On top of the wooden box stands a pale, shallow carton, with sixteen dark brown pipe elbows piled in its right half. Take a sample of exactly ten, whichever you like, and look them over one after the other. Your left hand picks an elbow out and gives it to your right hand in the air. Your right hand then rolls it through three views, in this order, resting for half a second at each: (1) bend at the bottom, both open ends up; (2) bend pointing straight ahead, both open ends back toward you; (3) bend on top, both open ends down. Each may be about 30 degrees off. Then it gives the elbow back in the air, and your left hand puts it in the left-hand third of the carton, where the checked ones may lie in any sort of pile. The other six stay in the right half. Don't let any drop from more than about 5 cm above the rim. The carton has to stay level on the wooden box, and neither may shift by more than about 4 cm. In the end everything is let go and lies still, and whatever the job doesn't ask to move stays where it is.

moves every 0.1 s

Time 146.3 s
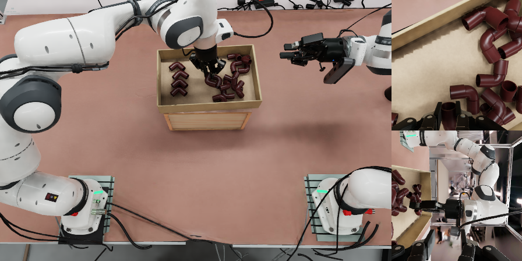C571 R567657370400500501500400500041e639590269 L510694374511599490592486463023e404610313

R465501500 L484427496502461503490
R439502499 L479430492502451502490
R420503498 L475436491502446501490
R409503499 L473443490502444500490
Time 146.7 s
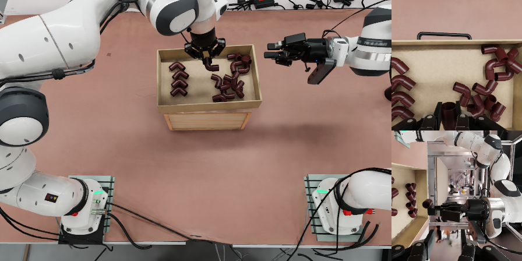C571 R550656370400500502500400499041e637590270 L507674376512599501599488511023e402604304

R405504501 L471449489501443499490
R417505504 L473459488500447497490
R429507508 L475467488500452496490
R454507511 L480480488499467497490
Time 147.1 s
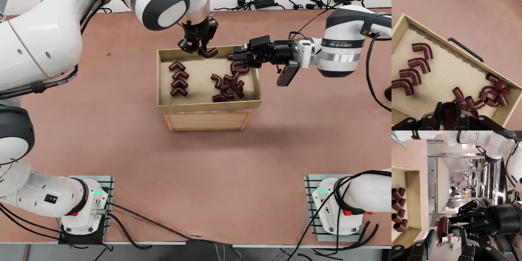C571 R527656368400502501498400499041e633590273 L502662376512599510582485556023e399598296

R473507512 L485490488499479498490
R488505512 L490498489498490498490
R495504510 L493502489498495498490
R496503507 L494502490498498498490
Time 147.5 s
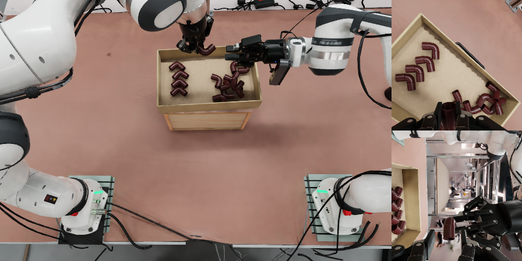C571 R521657370400501501499400500041e632591277 L500659376511599513571483568023e398597293

R497503506 L494501490498498498490
R497503506 L494500489
R497503505 L494499491
R497503504 L495498493
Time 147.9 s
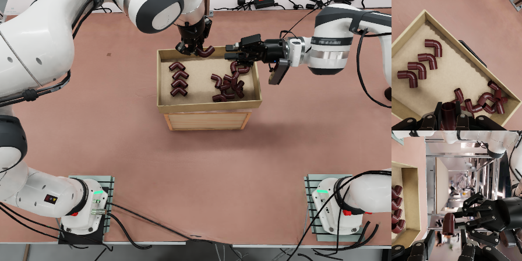C571 R521657371400501501499400500041e631591278 L499659374512599511569483570023e397596291

R498502503 L497499496
hold
hold
R501498499 L502502502
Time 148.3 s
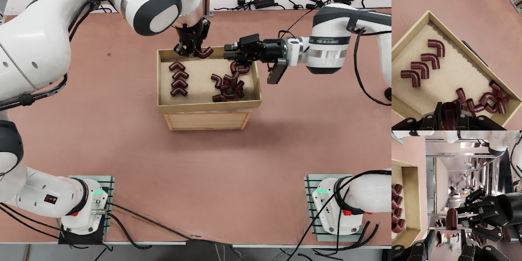C571 R520658371400500501499400500041e631592280 L498659373512599512569483570023e396595289

R501498498 L502501502
R502499498 L503501502
R502499499 L503500502
R502499499 L503500502
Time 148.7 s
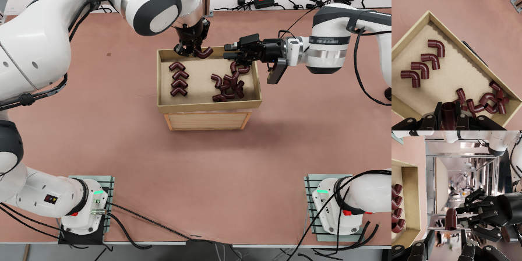C571 R520658372400500501500400500041e631592280 L498659373512599512569483570023e396595289

R502499498 L503500502
R501499498 L503500502
R501499497 L503500502
R501499497 L503500502
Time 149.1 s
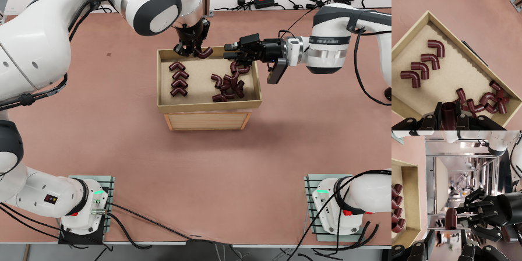C571 R520658372400500501500400500041e631592280 L498659373512599512570483570023e396595289

R498499498500499500500 L503500502
R495499499501497501500 L503500501
R488499500502495502500 L502500501
R482499501503492503500
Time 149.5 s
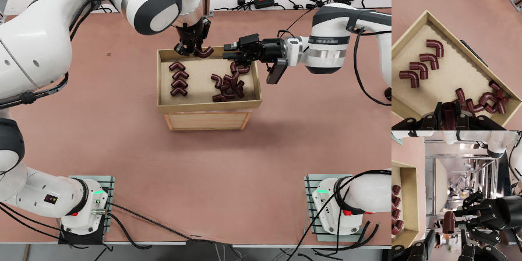C571 R519657371400499499501400499041e631592280 L498659374512599511570483570023e397595290

R480501503503492503500
R480505505503491503500
R486509505502493501500
R490510504501494500500
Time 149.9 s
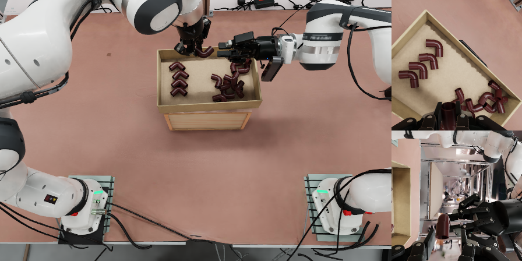C571 R515655372400496495505400497041e630593285 L498659374513599511570483570023e397595290

R494509502501495499500
R496507500501496499500
R497506499501496499500
R497507498501496499500
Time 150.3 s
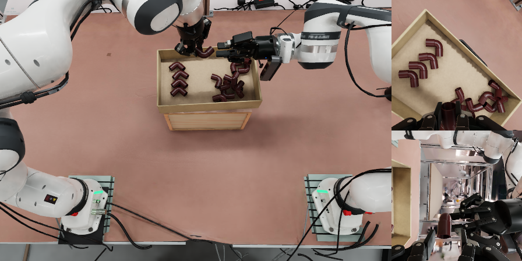C571 R514656372400496493505400496041e629594287 L499659374513599511570483570023e397595290

R495506499501497499500
R493505501
R486503500
R479502498
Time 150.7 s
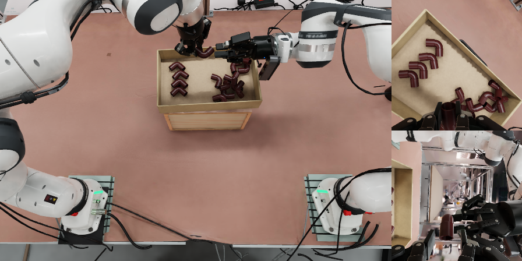C571 R513657372400496492505400496041e629594288 L499659374513599511570483570023e397595290

R479501497
R481502499
R487502502
R493502504
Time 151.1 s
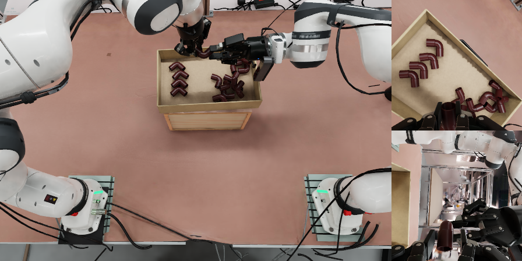C571 R508657370401496489505400495041e627595290 L498659373513599511570483570023e397595290

R496501505
R497502504
R497501504499502499460
R497502504499502499460
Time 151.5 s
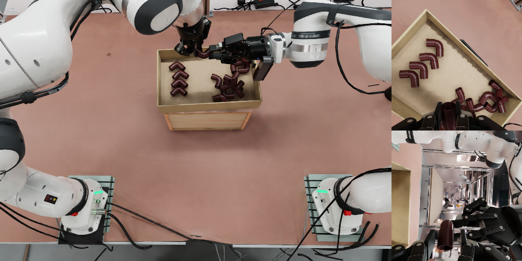C571 R508657371401496489504400495040e627595290 L498659373513599511570483570023e397595290

R497501503499502500460
R497499501499501500476
R497499501499501500478
R498499501500501500478
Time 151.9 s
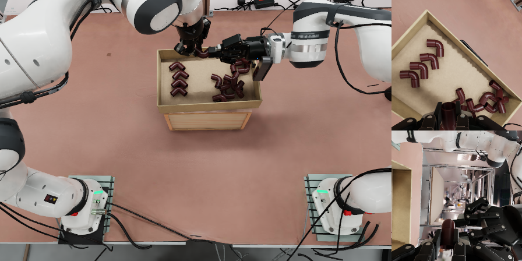C571 R507658371401497490504400495022e627595290 L498659374512599511570484570023e397595290

R498498501500501500478
R499498501
R499498501
R499498501 L502499499
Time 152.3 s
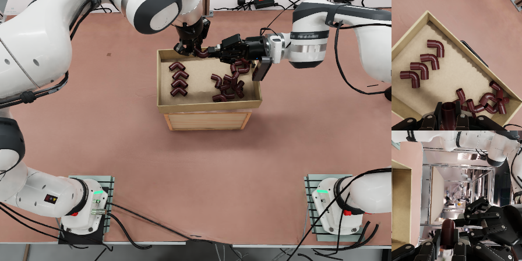C571 R507658371400497491503400496022e627595290 L498659374512599511570484570023e397595290

L502499499
L502499499
L502499499
L502499499
L503499499
L503499499
L503499499
L503499499
L503499499
L503499499
L503499499
L503499499
L503499499
L503499499
L503499499500501500518
L503499499500501500518
L503499499500501500518
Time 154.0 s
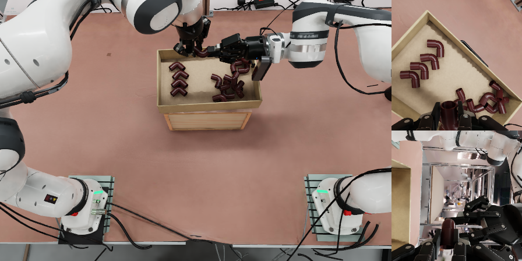C571 R506657371400497491504400495022e627595290 L498659373512599511570484570035e397595290

L502500499500501500512
R503503499 L500500502
R503503499
R503503499
R503503499
R503503499
R503503499
R503503499
R503503499 L499499502
R502502498 L499499501
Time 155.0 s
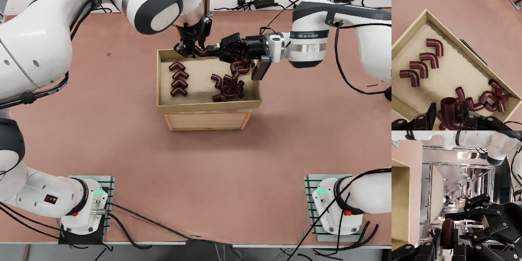C571 R507657372400497492504400495022e627595290 L499658373512599511570483569041e397595290

R501501498 L497487500
R501500497 L495476498
R501500498511500501490 L493466496
R501499498522501502490 L491460494
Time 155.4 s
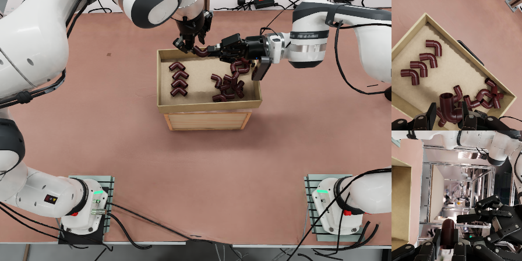C571 R507658372400497492504401491022e627595290 L499652373513598512570482569041e397595290

R501500498541503503490 L492470494500508502500
R500499498556504504490 L492481494501515503500
R500499499565506504490 L493493495503530504500
R500497499569507504490 L493500495505542506500
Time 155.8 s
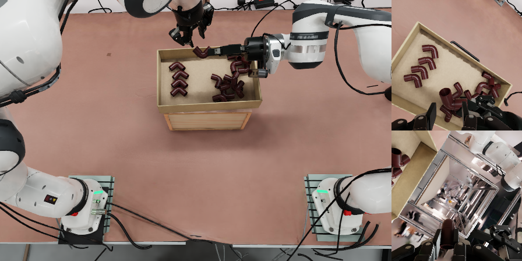C571 R507659372400498493506421439022e627595290 L498645373514598512583482552041e397595290

R499496499571508503490 L492502495506551507500
R500495498572508502490 L492502496507554507500
R500493497561507501490 L491503496508555507500
R501492496550505500490 L491503497508556507500
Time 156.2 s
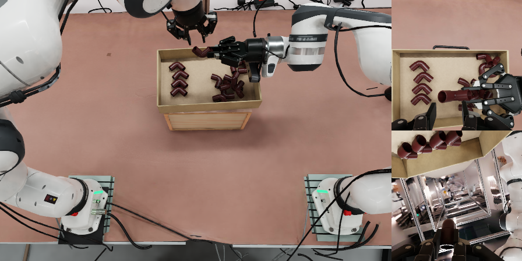C571 R507660372400499497503479402022e627595289 L499645373514598512599486496041e397595290

R501492496531504500490 L491504497509556507500
R501492496517503500490 L491505496509556507500
R501493496508503500490 L490505496508548506500
R501494497504503500490 L489505495507540506500
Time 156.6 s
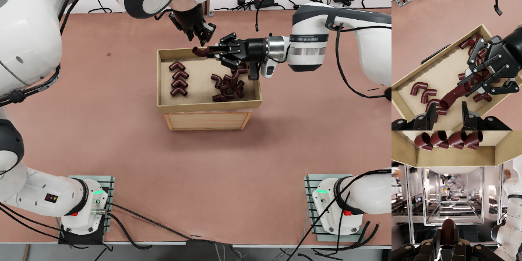C571 R507659372400500498502498400022e627595288 L499646373515598512581494442041e397595290

R500494497503503500490 L489504495505525504500
R500494497502503500490 L489503495503513503500
R500494496 L488502495502505502500
R501496496 L488502496
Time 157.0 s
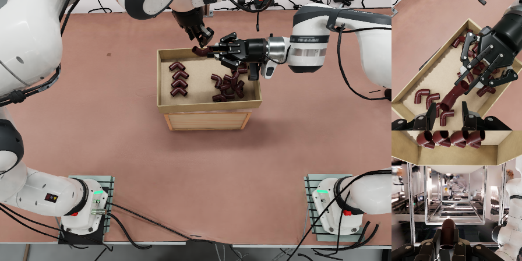C571 R507658372400499500500500400022e627594287 L500646373516598512570497429041e397595290

R501497498 L487502496
L487502496
L488502496
R499502502 L491503496
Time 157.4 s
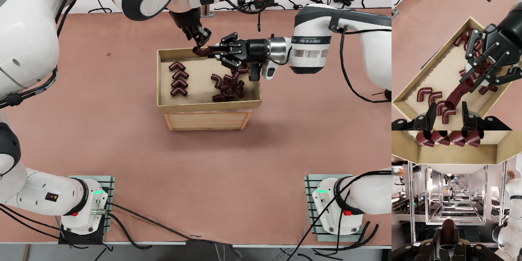C571 R507657371400500501499501400022e628593285 L497646372515598513570499429041e396595288

R499502502511499501490 L495503497
R499501502522500501490 L499502498
R499501502542500501490
R499501502557500501490 L502500501
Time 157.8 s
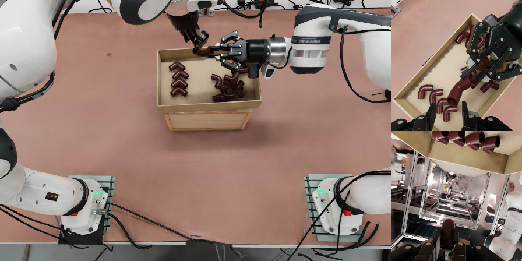C571 R507657371400500501499529404022e628593285 L496646371514598513571500429041e395594286

R499501502566500501490 L502500502
R499501502570499501490 L502500502
R499501503571499501490 L502500502
R499501503572499501490 L502500501
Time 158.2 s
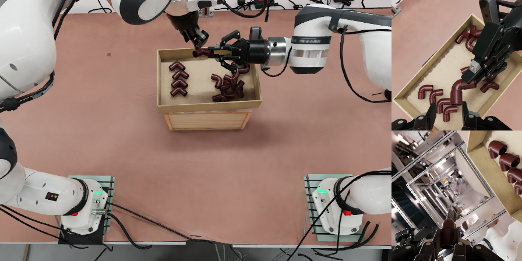C571 R507657371400500502499586449022e628593285 L496646371514598513571499429041e395594286

R499501503562499501490 L502500501
R499500503551499501490 L502500501
R499500503531498500490 L502500501
R499500503516498500490 L502500501
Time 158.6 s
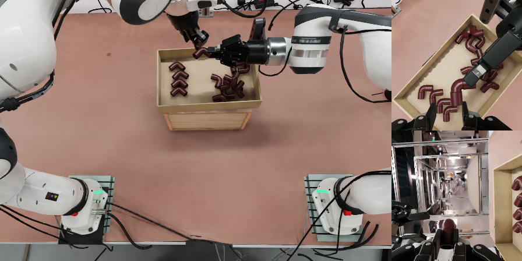C571 R507658371400500502500600496022e628593285 L496646371514598513571499429041e395594286

R499500503507498500490 L502500501
R499500503503498500490 L502500501
R499500503 L502500501
R499500503 L502500501
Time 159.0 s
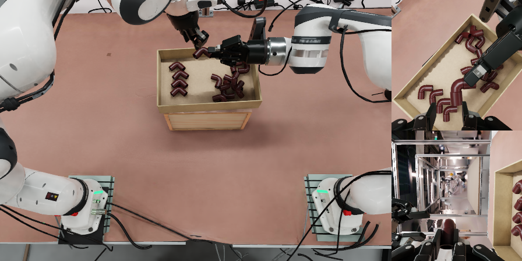C571 R507657371400500502500600499022e628593285 L496646371514598513571499429041e395594286

R499500503 L502500501
R498501502 L502500501
R498502500 L502499501
R497503500 L502499501
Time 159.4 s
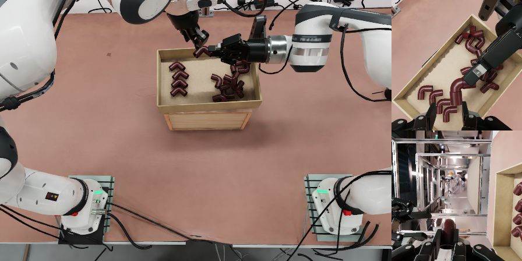C571 R507657372400500501500600501022e628594285 L496646372515598513571499429041e395594286

R498503500
R498502500
R499500500511500500490
R500499500522500500490
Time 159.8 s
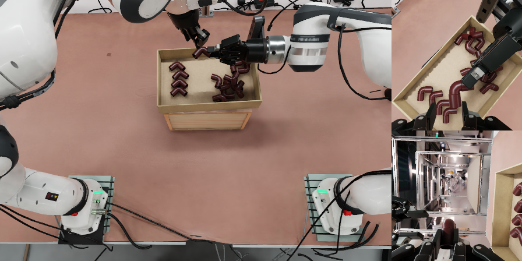C571 R507658372400500500500600505022e627594287 L497646372515598513570499429041e395594287

R501499500543501501490
R501499500558501501490
R501499500568501501490
R501499499572501501490
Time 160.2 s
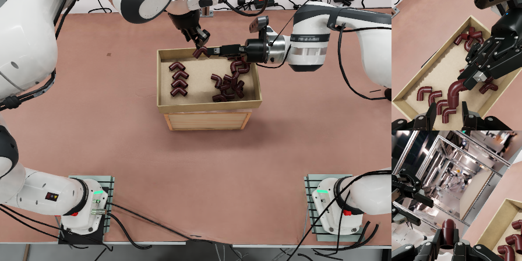C571 R507658372400499500499581559022e627594287 L497646372515598513570499429041e395594287

R501499499574501501490
R501498499574501501490
R501498499563501500490
R502498499552501500490
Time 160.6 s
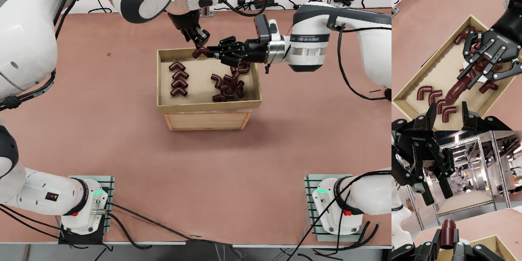C571 R506658372400499500499521598022e627594287 L497646372515598513570499429041e395594287

R502498499532501500490
R502498499517501500490
R502498499508501499490
R502498499504501499490
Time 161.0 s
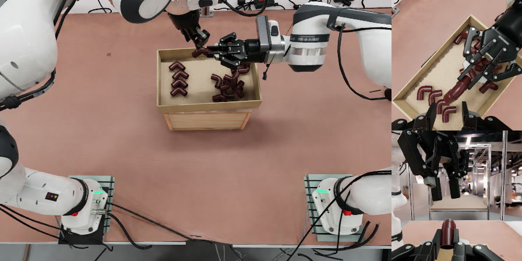C571 R506658372400499499499502600022e627594287 L497646372515598513570499429041e395594287

R502498499
R502498499
R502499499
R502499499
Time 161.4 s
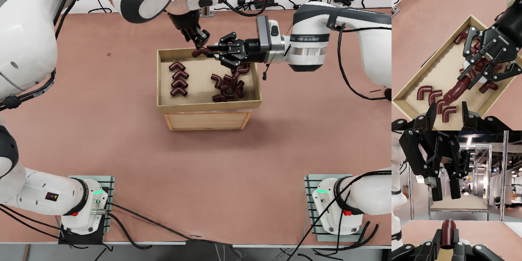C571 R506658372400499499499500600022e627594287 L497646372515598513570499429041e395594287

R502499499
R502498499
R502498498
R502499498
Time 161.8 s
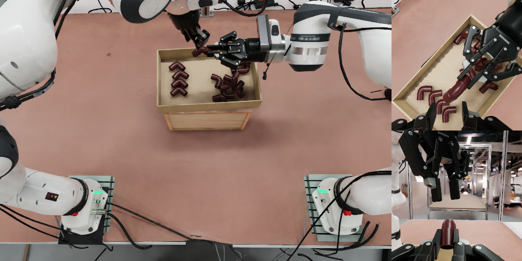C571 R506657372400499500500499600022e627594286 L497646372515598513570499429041e395594287

R502500498
R502502498
R501502498
R501501499
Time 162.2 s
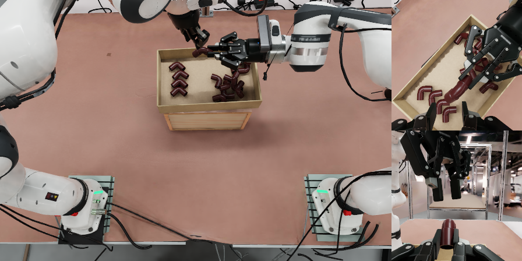C571 R507658372400500500500499600022e627594285 L497646372515598513570499429041e395594287

hold
hold
hold
R500499500488500501490
R500499500477500500490
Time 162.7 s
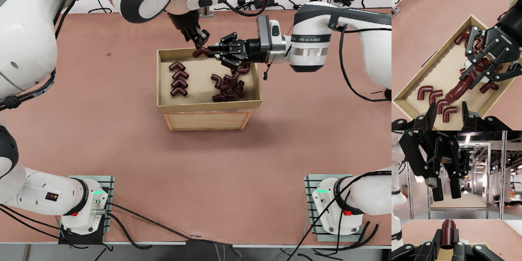C571 R507658372400500500500505600022e627594285 L496646372515598513570499429041e395594287

R500499500457500500490 L500502499
R500499500443500500490 L501504499501499500500
R500499500433500500490 L501510498502498500500
R500499501429500500490 L502515496502497500500
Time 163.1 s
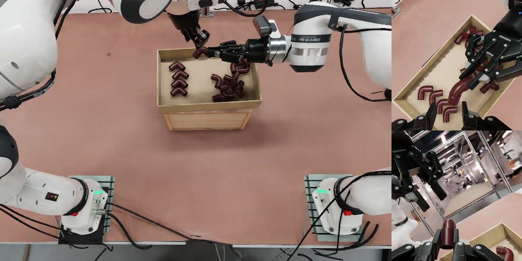C571 R507658371400500501501560580022e627594285 L497647372514598513571499429041e395594287

R500500501428500500490 L503520495503497500500
R500500501427500500490 L502522495504497500500
R500500501438500501490 L501519495504497500500
R500500501449500501490 L498514495504497500500
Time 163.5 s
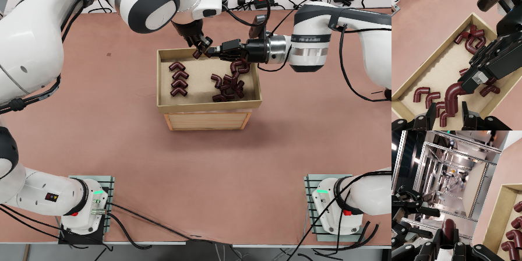C571 R507658371400501501501598522022e627594285 L499652371514598514572500431041e395594286

R500500502468500501490 L496508496503497500500
R500500502483500502490 L495504497503498500500
R500499502493500502490 L494501497503498500500
R500499502497500502490 L494500497503499499500
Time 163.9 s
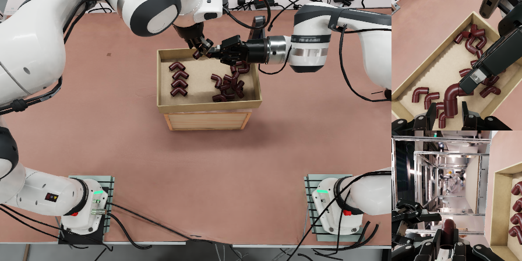C571 R507658371400501500501600502022e627594285 L499654371514598515573500431041e395594286

R499499502 L494500497503499499500
R499498502 L494501497503499500500
R499498502 L493504496
R499499502 L494506498
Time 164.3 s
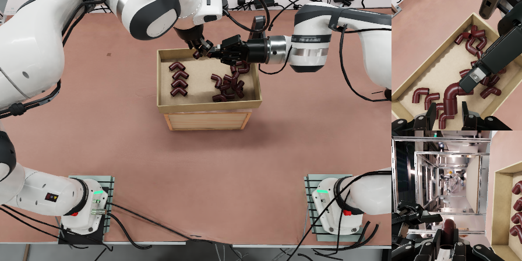C571 R507658371400501500501600501022e628594285 L499654370514598517573501432041e395594285

R499500502 L496513501
R498501502 L499519504
R498501502 L500519505
R498501502 L500517505
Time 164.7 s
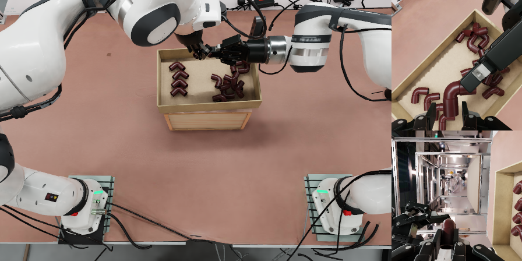C571 R507657371400500500500600501021e628594286 L498658370514597518573502432041e395593284

R498501502 L501511504
R499501502 L502506504
R499500502 L502503504
R499499502 L502502504
